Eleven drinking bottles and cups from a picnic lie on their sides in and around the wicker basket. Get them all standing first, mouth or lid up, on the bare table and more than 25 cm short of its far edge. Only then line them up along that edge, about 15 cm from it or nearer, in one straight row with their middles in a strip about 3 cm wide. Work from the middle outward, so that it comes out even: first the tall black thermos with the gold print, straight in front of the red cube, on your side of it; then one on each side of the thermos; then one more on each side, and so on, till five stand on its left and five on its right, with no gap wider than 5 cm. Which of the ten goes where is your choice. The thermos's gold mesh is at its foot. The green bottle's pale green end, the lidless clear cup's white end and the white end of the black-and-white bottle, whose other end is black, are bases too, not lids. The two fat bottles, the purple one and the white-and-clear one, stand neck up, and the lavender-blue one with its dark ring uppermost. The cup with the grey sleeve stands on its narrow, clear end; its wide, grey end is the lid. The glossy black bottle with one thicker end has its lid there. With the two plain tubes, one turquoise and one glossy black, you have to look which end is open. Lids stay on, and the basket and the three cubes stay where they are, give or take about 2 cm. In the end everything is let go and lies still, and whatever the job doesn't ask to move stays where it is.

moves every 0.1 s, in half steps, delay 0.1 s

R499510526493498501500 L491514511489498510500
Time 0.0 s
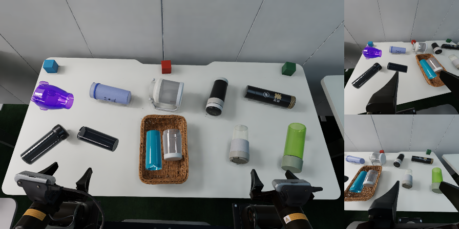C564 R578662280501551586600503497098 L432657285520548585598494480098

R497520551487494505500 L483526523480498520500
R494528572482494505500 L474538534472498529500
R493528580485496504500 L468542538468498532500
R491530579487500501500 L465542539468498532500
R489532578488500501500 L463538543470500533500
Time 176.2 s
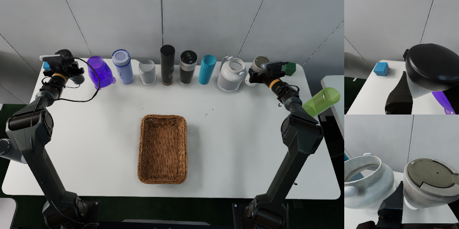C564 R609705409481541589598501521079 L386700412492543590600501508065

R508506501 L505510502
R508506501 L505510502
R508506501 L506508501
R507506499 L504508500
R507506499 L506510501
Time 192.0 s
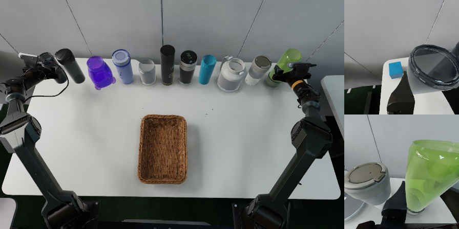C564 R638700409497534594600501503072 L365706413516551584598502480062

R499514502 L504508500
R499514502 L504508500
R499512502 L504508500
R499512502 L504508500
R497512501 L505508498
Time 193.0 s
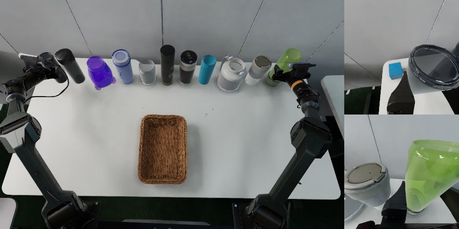C564 R638700409496532595600500504072 L365706413516550585598502480062

R498510499 L503506499
R499510497 L503506499
R499510497 L503506499
R498510499 L503506499
R499508497 L503506499
R501508498 L501504498
R501508498 L501504498
R499508497 L501504498
R499508497 L501504498
R501508498 L501504498
R501506498 L503504499
R498506499 L503504499
R498506499 L501504498
R500506500
R501506498
R501506498
R500502500500500500525 L503502499498500499525
R500500500500500500525 L501504498498500499525
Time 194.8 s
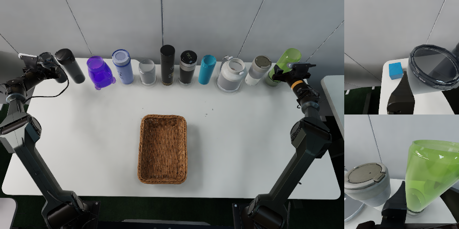C564 R638700409496532595600500504073 L365706413516550585598501480063

R500496489500500500520 L498496490500500500521
R504462486 L495476487
R507428484511500496500 L490454483505500502500
R513406482515500496500 L485436480509500504500
R516398474517502497500 L483426475509500504500
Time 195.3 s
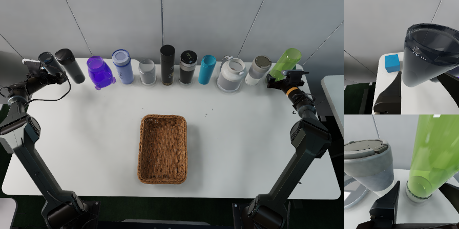C564 R636711404494540592600503505095 L366712409518554582598498480085

R516398468519502497500 L483424470509500504500
R516396459517502497500 L482422461509500504500
R515394452517500497500 L484420453509500504500
R504388447517500497500 L496418446507500503512
R496384446517500497500 L506416443507500503512
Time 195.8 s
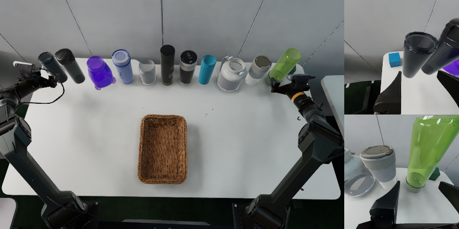C564 R636706395494540592600503505095 L364705401518554582598498480085

R489386451517502497500 L517418448507500503507
R487392459518502495500 L518424455509502504500
R492400470518502495500 L515432465509502504500
R500412485517502497500 L506444481509500504500
R503416488517502497500 L504448486510500502500
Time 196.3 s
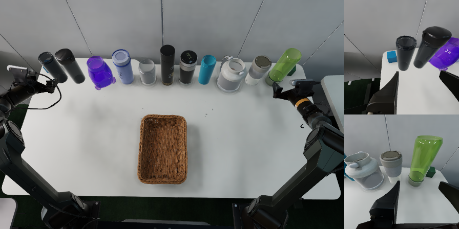C564 R632697383494539592600503505095 L368697388518554582598498480097

R504416491515502496500 L503448488510500502500
R504418491515502496500 L504450486509500504500
R505418494517502497500 L502450490509500504500
R505422494517502497500 L501452492509500504500
R505422494515502496500 L500452491510498502500
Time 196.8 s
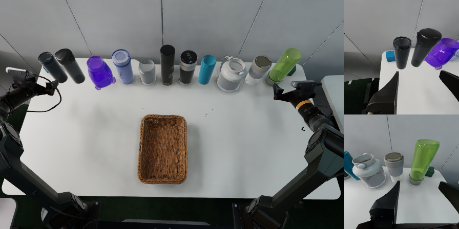C564 R630695379494539592600503505095 L370694384518554582598498480097

R505422494515502496500 L500452491510498502500
R506422496515502496500 L501454494509500504500
R508428501515502496500 L498456499509500504500
R509432504515500496500 L497460503509500504500
R510434507515500496500 L496462505507500503500
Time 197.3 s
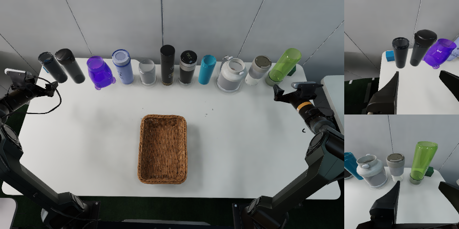C564 R630693377494539592600503505095 L371692382518553583598498480097

R510434507515500496500 L495462506507500503500
R509434509515500496500 L495462506507500503500
R509434509515500496500 L495462506507500503500
R508444508512500497500 L495466506507500503500
R506460507510502498500 L496476505
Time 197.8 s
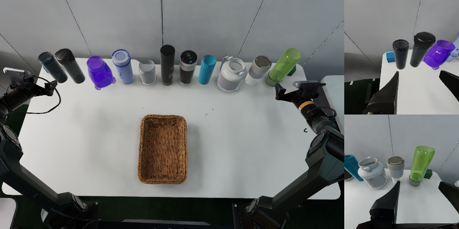C564 R630688377494536593600502505095 L370690382517552584598500480097

R505478504505502498500 L497488503
R503492503 L499496502
hold
hold
hold
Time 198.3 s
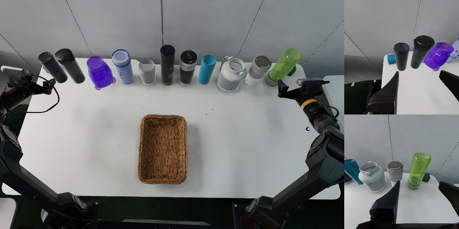C564 R631684378495533594600501505095 L370688383517551584598501480097

hold
hold
hold
hold
hold
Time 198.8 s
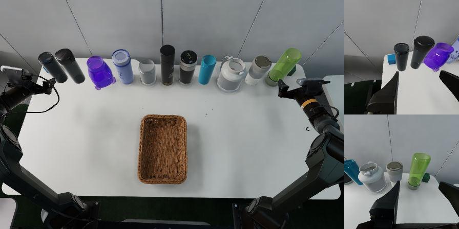C564 R631684378496532595600501504095 L370688383517551585598501480097

hold
hold
hold
hold
hold
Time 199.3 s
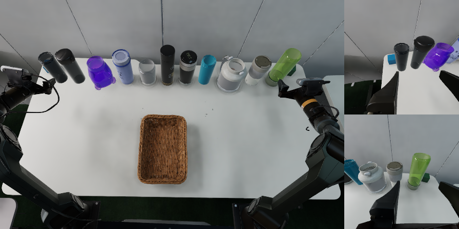C564 R631684378496532594600500504095 L370688383517551585598501480097

hold
hold
hold
hold
hold
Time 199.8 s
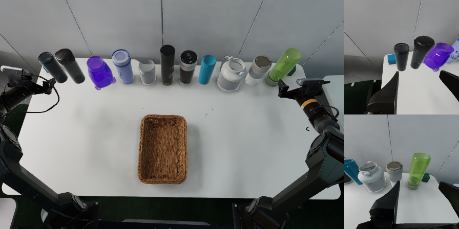C564 R631684378496533594600500504095 L370688383517551585598501480097

done
